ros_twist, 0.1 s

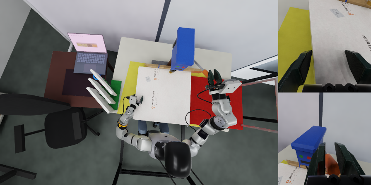R 430 -128 453, 98 20 -5, 21 -97 8, 17. L 308 211 118, 83 -27 -49, -16 -95 25, 62. Camera 234 196 884, 13 2 -99, 12 -99 0

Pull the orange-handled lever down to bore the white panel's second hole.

right_twist: {linear: {x: 0.000, y: 0.000, z: 0.000}, angular: {x: 0.00, y: 0.00, z: 0.00}}
right_gripper: {position: 0.016}
left_twist: {linear: {x: 0.000, y: -0.098, z: -0.002}, angular: {x: -0.02, y: -0.01, z: -0.22}}
left_gripper: {position: 0.060}
